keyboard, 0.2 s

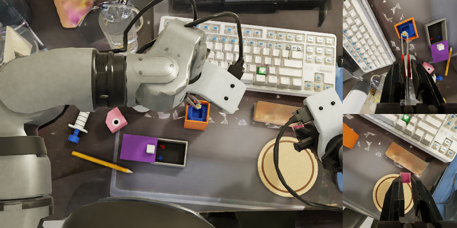R 230 640 122, -20 87 46, 92 0 39, 13. L 20 586 179, 5 100 1, -46 4 -89, 12. Camera 729, 0 97 23, 100 0 0

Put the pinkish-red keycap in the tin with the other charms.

R> x13 L> f2 w1 x1
